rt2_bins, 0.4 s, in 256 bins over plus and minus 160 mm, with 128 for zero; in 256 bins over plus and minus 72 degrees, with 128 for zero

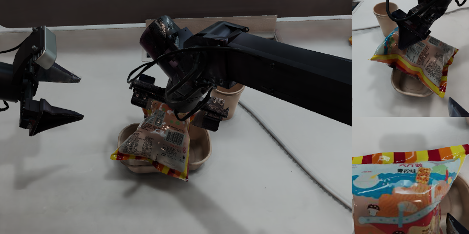R 415 11 115, 39 15 -91, -25 -93 -26, 87. L 401 181 186, 15 -85 -50, -98 -18 1, 87. Camera -40 34 626, 66 -4 -75, -6 -100 0

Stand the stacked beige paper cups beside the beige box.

0 116 119 155 128 126 130 1 128 128 128 128 128 128 1
